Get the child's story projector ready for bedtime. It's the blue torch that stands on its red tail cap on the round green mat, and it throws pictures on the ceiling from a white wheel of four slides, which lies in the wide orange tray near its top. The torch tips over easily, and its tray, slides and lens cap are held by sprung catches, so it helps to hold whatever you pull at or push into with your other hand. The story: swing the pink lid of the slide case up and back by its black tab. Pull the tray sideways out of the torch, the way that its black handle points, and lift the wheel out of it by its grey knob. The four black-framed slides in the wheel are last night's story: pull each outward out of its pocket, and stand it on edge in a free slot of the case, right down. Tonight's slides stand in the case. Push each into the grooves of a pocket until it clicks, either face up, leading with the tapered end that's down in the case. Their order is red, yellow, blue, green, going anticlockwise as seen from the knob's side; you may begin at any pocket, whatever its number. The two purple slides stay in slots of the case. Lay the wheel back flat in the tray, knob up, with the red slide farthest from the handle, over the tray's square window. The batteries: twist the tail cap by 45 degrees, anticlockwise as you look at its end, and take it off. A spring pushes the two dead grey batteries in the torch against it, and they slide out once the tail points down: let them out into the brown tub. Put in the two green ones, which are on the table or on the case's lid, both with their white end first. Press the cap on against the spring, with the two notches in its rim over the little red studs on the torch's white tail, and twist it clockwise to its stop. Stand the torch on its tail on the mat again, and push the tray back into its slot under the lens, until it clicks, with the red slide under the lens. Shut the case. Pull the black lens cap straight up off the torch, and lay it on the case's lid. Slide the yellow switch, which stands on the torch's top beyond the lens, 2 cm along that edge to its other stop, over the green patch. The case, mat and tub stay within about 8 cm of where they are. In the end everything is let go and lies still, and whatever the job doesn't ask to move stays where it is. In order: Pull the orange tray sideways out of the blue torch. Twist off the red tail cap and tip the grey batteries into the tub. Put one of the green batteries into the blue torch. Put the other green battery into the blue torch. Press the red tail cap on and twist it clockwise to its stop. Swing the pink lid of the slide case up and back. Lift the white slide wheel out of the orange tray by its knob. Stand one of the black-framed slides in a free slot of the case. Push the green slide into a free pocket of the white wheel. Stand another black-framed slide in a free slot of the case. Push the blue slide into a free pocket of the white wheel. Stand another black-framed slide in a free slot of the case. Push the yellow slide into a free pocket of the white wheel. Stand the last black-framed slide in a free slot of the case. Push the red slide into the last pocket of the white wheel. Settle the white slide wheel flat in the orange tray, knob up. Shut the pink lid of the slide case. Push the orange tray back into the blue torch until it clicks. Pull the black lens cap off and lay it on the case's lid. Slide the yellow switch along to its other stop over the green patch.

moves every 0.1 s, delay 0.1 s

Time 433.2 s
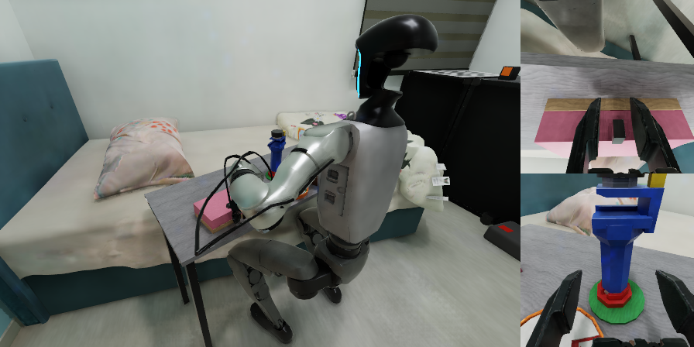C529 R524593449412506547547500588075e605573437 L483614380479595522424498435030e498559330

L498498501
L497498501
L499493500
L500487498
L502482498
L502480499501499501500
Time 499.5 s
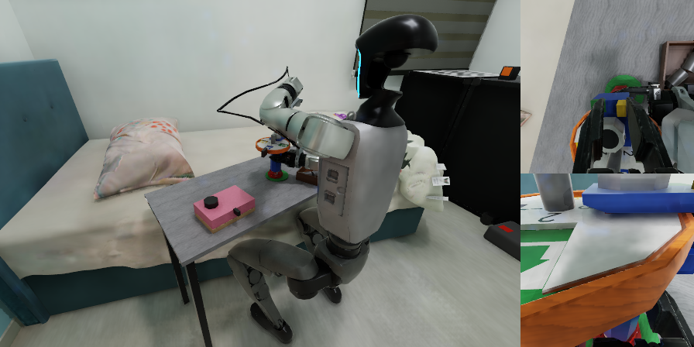C529 R510594456411506545545501589040e593577440 L522572462507588546581522445023e508536401

L494486510506501502500
L493485510506501502500
L492485511506501503500
L491485511506500503500
L491485511506500503500
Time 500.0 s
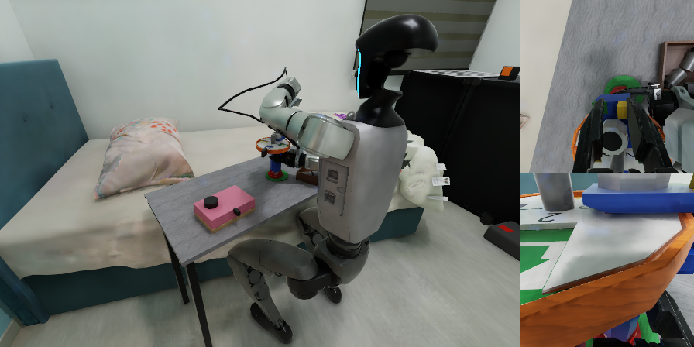C529 R510594456411506545545501589040e593577440 L521572463508589546580521444023e509536402

L493485510506500503500
L493485510506500503500
L493485510507500503500
L493485510507500503500
L494485509506501503500
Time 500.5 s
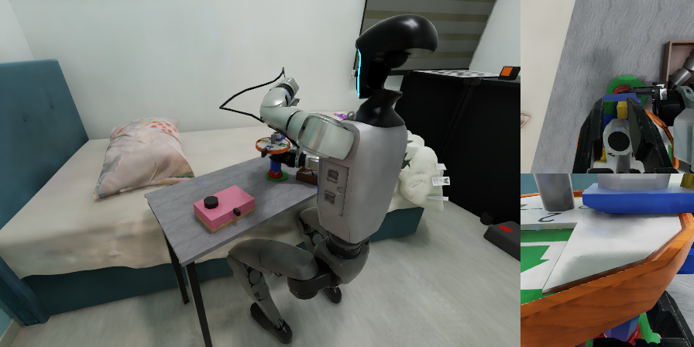C529 R510594456411506545545501589040e593577440 L520572463508589546580521444023e509536402

L493485509506500503500
L493485509506500503500
L492485509506500503500
L492485510506500503500
L492485510506500503500
